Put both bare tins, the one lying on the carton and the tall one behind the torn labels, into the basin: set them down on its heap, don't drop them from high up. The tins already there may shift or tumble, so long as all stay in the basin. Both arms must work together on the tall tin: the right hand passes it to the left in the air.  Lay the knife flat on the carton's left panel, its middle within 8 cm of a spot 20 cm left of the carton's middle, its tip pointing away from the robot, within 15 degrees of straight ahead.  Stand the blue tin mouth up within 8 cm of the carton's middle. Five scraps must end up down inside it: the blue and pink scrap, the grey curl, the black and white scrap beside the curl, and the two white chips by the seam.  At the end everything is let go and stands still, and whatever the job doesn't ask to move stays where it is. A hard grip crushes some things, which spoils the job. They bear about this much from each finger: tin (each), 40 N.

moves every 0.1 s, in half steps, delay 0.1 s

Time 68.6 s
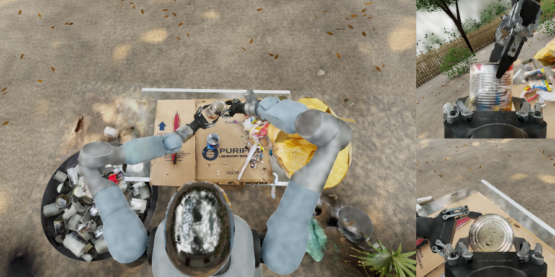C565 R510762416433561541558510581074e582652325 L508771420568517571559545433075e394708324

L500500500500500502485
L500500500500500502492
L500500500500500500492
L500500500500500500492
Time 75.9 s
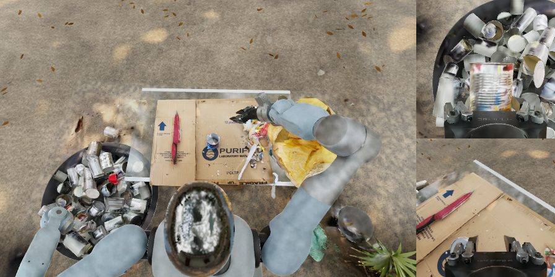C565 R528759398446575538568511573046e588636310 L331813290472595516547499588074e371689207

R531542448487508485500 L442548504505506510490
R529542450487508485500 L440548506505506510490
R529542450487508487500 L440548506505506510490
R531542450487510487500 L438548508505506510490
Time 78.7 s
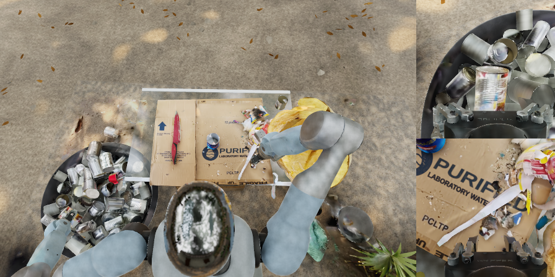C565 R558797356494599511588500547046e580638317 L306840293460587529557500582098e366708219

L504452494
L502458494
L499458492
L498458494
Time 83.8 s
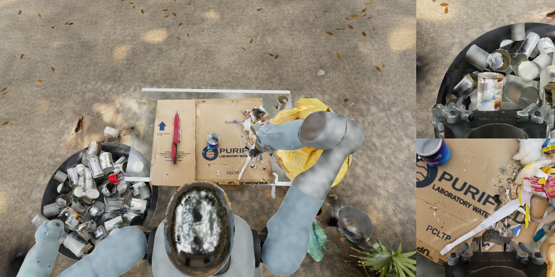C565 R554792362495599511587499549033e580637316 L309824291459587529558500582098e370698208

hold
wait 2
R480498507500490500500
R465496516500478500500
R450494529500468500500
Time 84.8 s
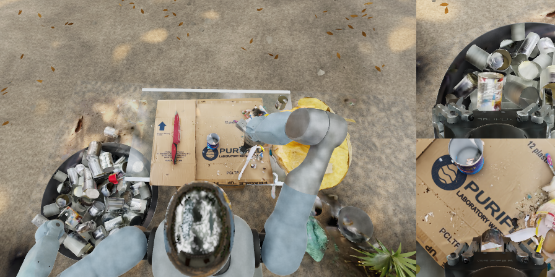C565 R538790369492599507564500577033e570639321 L309824291459587529558500582098e370698208

R442494536502462498500
R442494536502462498500e479520519
R440494536500462500500e485524519
R440494536500462502500
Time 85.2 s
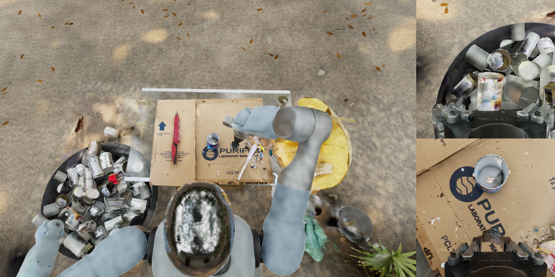C565 R528790374492600505544499590033e563641324 L309824291459587529558500582098e370698208

R440492538502462500500
R440492536500462500500
R440492538500462500500e485534521
R442492540502462498500e495540522
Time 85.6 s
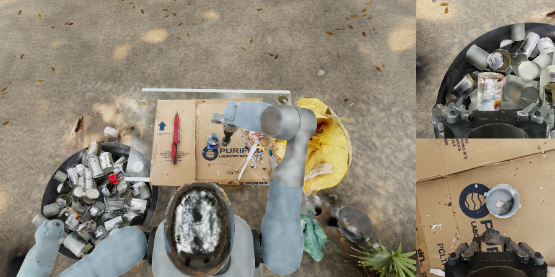C565 R517788380491600501516500599033e556645328 L309824291459587529558500582098e370698208

R436492538500462502500
R438500534500466502500
R450508535502470500500
R471534522502482500500e504556524
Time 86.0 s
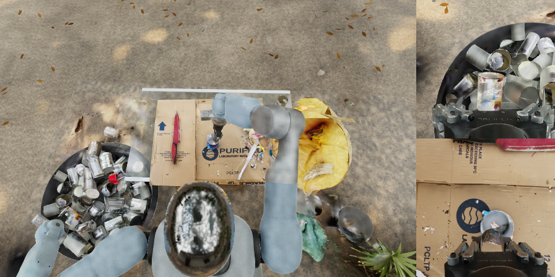C565 R504788386491600498487500599033e552654333 L309824291459587529558500582098e370698208

R487556513e526568526
R496556500
R496540500
R500518504500500500514e516526507
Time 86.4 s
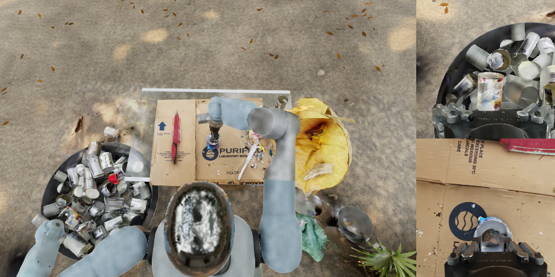C565 R502797387491600499485500599033e553662336 L309824291459587529558500582098e370698208

R500506502500500500505e516518505
hold
hold
hold
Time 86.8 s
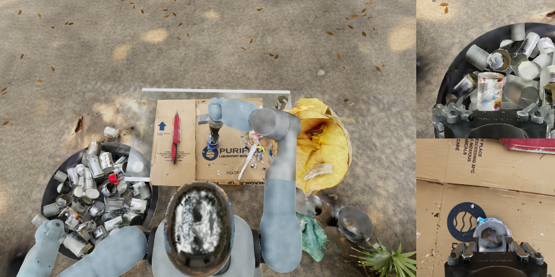C565 R502798387491600498485500599038e555665337 L309824291459587529558500582098e370698208

hold
hold
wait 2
R500484502
R500470500
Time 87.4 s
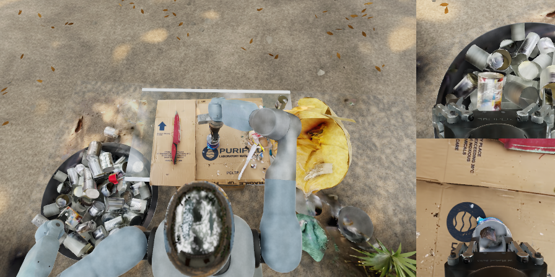C565 R502798388491600499485500599038e555664337 L309824291459587529558500582098e370698208

R500450500
R500442498e529478490
R500448500e534488492
R496462498
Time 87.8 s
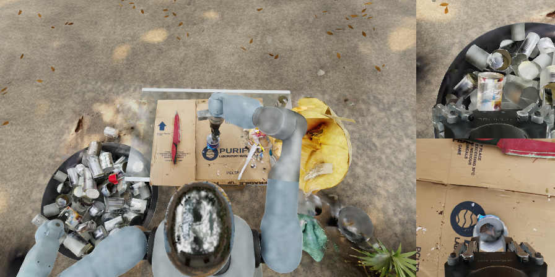C565 R503789388492600499485500599038e558660335 L309824291459587529558500582098e370698208

R496482494
R498494498
hold
hold
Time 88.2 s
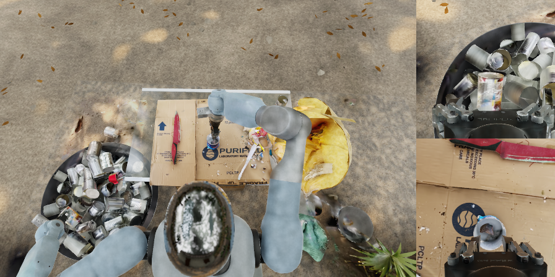C565 R502785388491600499485500599038e561658334 L309824291459587529558500582098e370698208

R538506500502496496500e514490495
R632520495507490491500e555472478
R734536467509484487500e605452453
R778548404501482492500e634446431
R736552338490482503500e633452417
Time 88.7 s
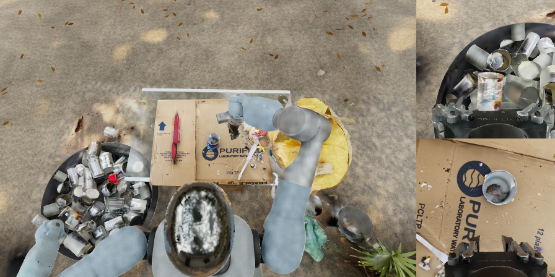C565 R533790386496600505476494597038e574653328 L309824291459587529558500582098e370698208

R660544313485486513500e613466418
R577528355487492515500e572482443
R523510428493498509500e528492474
R501500482
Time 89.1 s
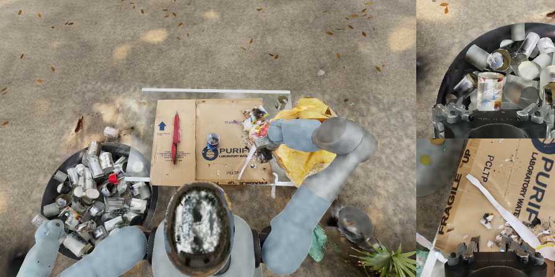C565 R562797358489599497468499595038e593647315 L309824291459587529558500582098e370698208

hold
hold
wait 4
R490512497500498500500
R478522493500496500500
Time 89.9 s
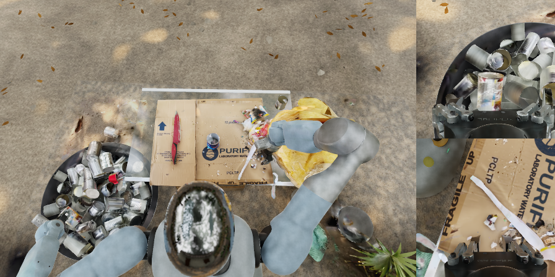C565 R561797357488599497468499595038e593647315 L309824291459587529558500582098e370698208

R471538488500494500500
R471546490500494500500
R483542491
R494532496
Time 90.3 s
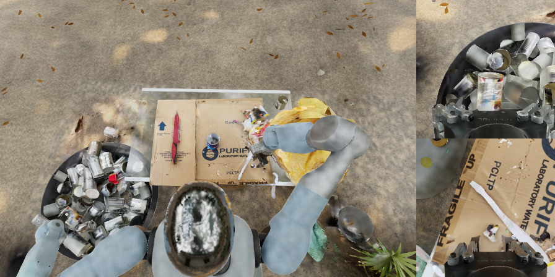C565 R556805354488599496465499594038e591651319 L309824291459587529558500582098e370698208

R502524502
R500520502
R500512504
R500506504
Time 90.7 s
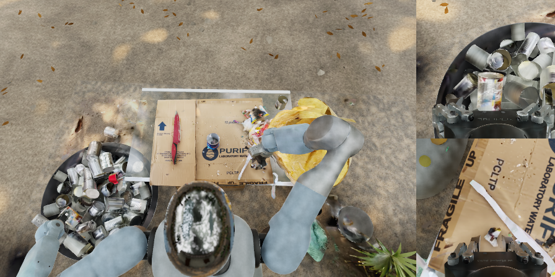C565 R556809354488599496465500594038e590654321 L309824291459587529558500582098e370698208

R500504504500498500494
R500504502500498500494
R500504502500500500488
R500504500500500498488
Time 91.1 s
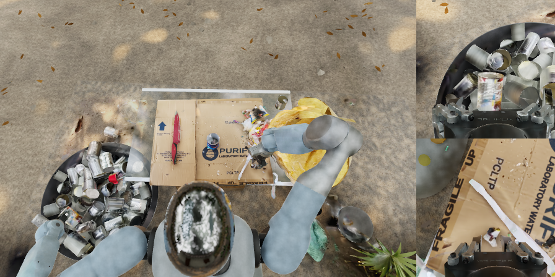C565 R556809355488599496464499593032e590655322 L309824291459587529558500582098e370698208

R500504500500500498488
R500504498500500500488
R500490498500500500494
R500476498500500500494
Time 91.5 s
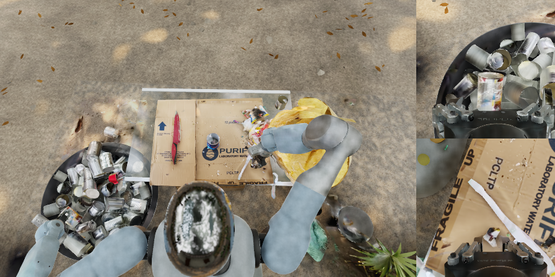C565 R556809355489599496464499593029e590654322 L309824291459587529558500582098e370698208

R500456502500500500494
R498446502500500500504
R494442504
R492442505
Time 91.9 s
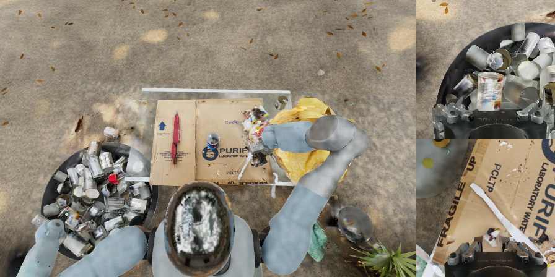C565 R556801355489599496464500593029e590649318 L309824291459587529558500582098e370698208

R494454504
R494464504
R496482502
R496494502
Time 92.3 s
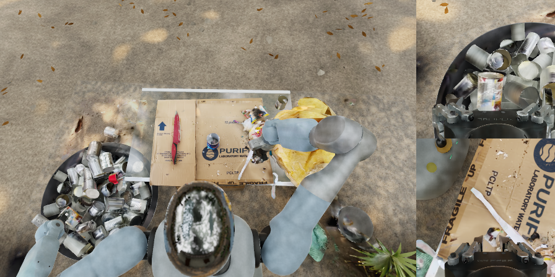C565 R555793356489599496464500593029e590643315 L309824291459587529558500582098e370698208

hold
hold
R483498509500502500500
R465496520500504500500
R450494533500506500500
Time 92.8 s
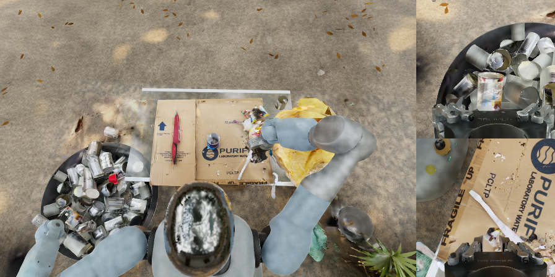C565 R552792357489599496465500594029e589643315 L309824291459587529558500582098e370698208

R444494540500506498500
R439494542502506498500
R439494542502506500500
R440494540500506500500
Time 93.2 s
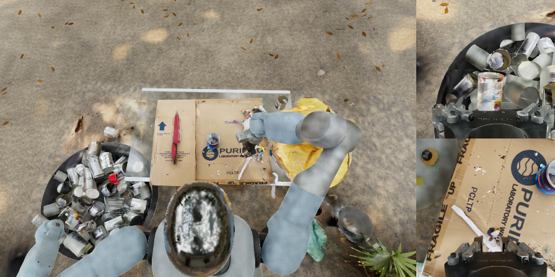C565 R541791364489599497470500595029e582645320 L309824291459587529558500582098e370698208

R441494542500506498500
R437492544502506498500
R439492544502506500500
R441492542502508500500e477526522
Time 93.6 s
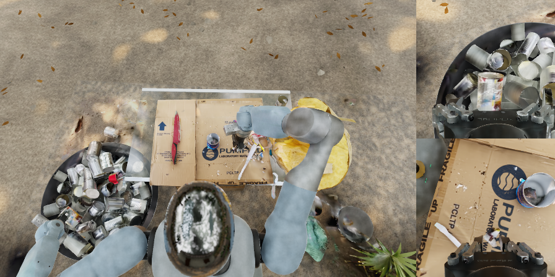C565 R529789371490599497474500597029e574647325 L309824291459587529558500582098e370698208

R441494542502508498500e479530523
R435494542500506500500
R435494542500506500500
R439492544502508500500
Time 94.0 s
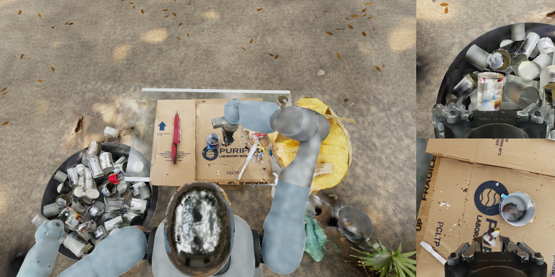C565 R517788378491600497479501598029e568652330 L309824291459587529558500582098e370698208

R439492544502508500500e475536522
R444504540502506500500e479546523
R446516536502506500500
R467540522
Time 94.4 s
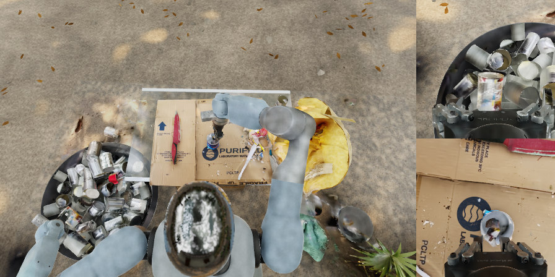C565 R504789387491600499484500599029e562660334 L309824291459587529558500582098e370698208

R487558511
R502556504e511554515
R502542500e517548511
R496518500498502502514
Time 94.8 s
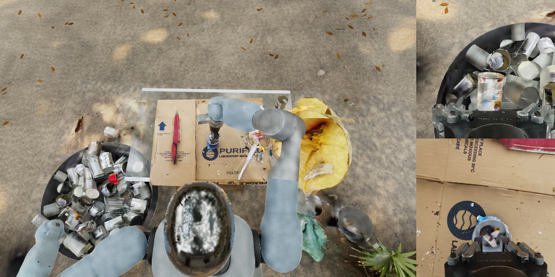C565 R502799388492600499484500599029e559667337 L309824291459587529558500582098e370698208

R498506502500500502505
R500498506
hold
hold
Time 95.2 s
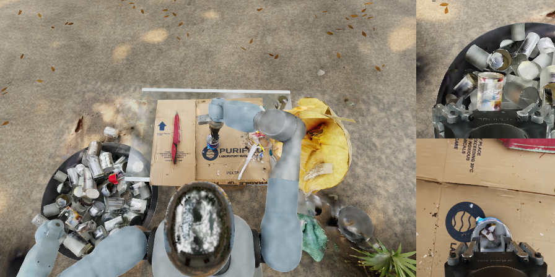C565 R502799388491600499485499599034e560669337 L309824291459587529558500582098e370698208

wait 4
R500484500
R500466500
R500446502500502500494
R500438500500502500494
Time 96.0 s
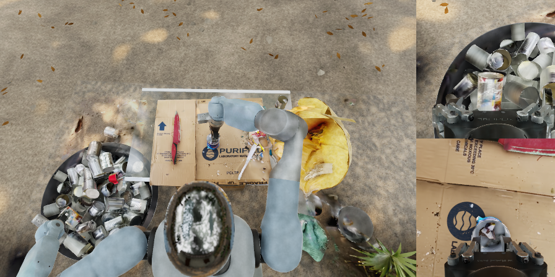C565 R502793388491600499485500599032e561666336 L309824291459587529558500582098e370698208

R498446500500500500493
R498460500
R500480498e510498497
R500494500e510504499
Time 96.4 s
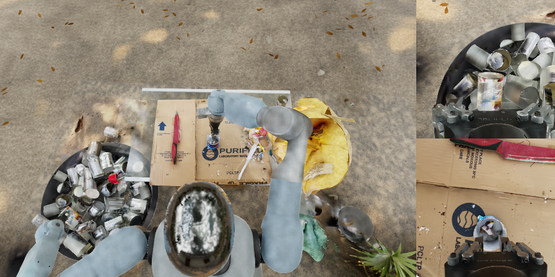C565 R502785388491600499484499599026e562661335 L309824291459587529558500582098e370698208

hold
R500502496
hold
hold
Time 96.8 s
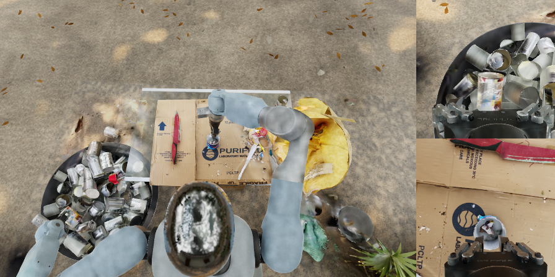C565 R502785388491600499485499599026e564662335 L309824291459587529558500582098e370698208

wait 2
R514506523500514502500e506510502
R551522577501546510500e526536506
R617542633503582514500e551564507
R683558654503600512500e564580504
R699558633502594506500e558576498
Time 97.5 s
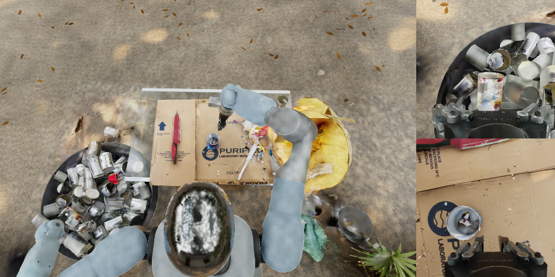C565 R516790405484599504524500597026e569669335 L309824291459587529558500582098e370698208

R654542584502564502500e540554497
R570518535502526500500e518522497
R515504509
hold
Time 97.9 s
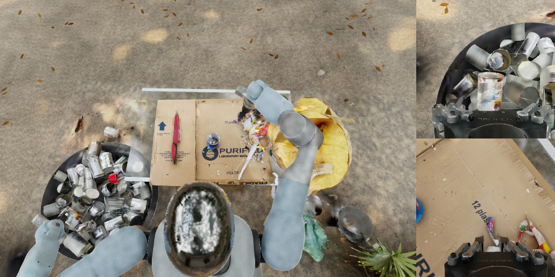C565 R540797419485598511557500582026e576679335 L309824291459587529558500582098e370698208

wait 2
R492512507
R483524513
R479540515500502500500
R481546517
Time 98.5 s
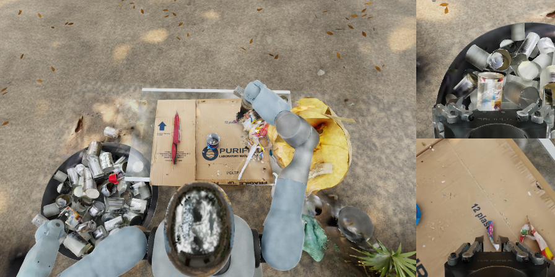C565 R538800420485598511558500582026e574681336 L309824291459587529558500582098e370698208

R491540511e467524510
R496530504e476512508
R510522503
R508520501
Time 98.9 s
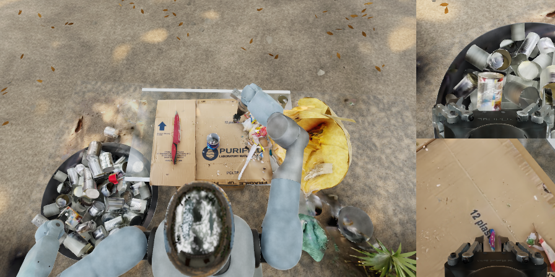C565 R535807422485598511558500581026e568686338 L309824291459587529558500582098e370698208

R502512500500502500494
R502504500500502500494
R500500500500500500488
R500500500500500500489e490492503
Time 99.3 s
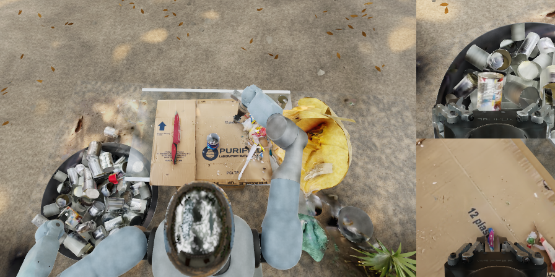C565 R536809422485598511559500581020e568688338 L309824291459587529558500582098e370698208

R500500500500500500490e488490503
R506498502500500498492
R492488505502500500494
R480476507502500502494
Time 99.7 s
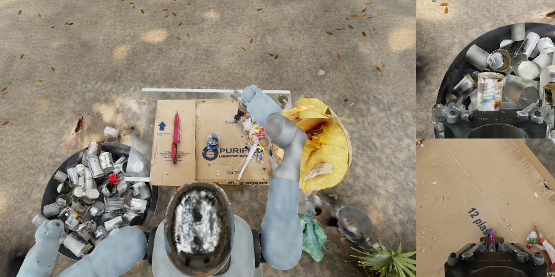C565 R536809422485598512559499581011e567686339 L309824291459587529558500582098e370698208

R472458502505500508495
R474446494509500513504
R477440487509500515500
R475444482509500517500e537440480
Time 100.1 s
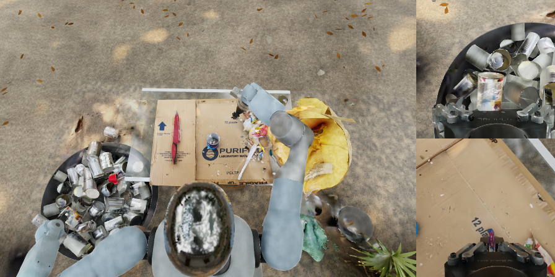C565 R532798423479596518559498580010e572679337 L309824291459587529558500582098e370698208

R475456484507498514500e523450484
R491470485505498508500
R497486490
R498496494
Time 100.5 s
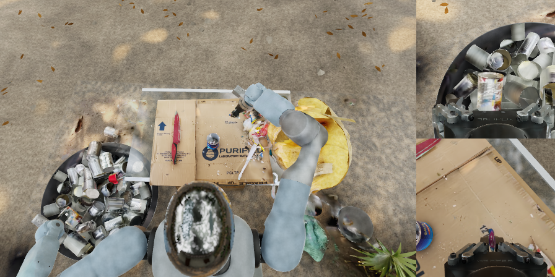C565 R528791421472593522558499581011e577672334 L309824291459587529558500582098e370698208

R498502496
R500504498
R500504498
R500504496
R502502498
